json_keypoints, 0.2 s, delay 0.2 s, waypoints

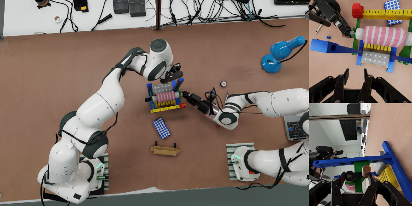R 428 -134 151, 62 78 -8, -11 -1 -99, 64. L 541 -48 216, -9 -24 -97, -26 94 -21, 45. Camera 237 72 1203, 14 -1 -99, -7 -100 0
{"right": {"points": [353.6, -228.0, 160.1, 432.3, -133.7, 192.8, 423.3, -134.7, 109.3]}, "left": {"points": [552.3, -19.5, 331.7, 532.9, -17.3, 209.0, 549.5, -78.3, 222.3]}}

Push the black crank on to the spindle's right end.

{"right": {"points": [353.1, -214.0, 159.5, 429.6, -120.0, 172.5, 424.9, -120.2, 129.3]}, "left": {"points": [553.3, -19.2, 331.5, 533.7, -16.1, 208.8, 550.1, -77.7, 221.9]}}
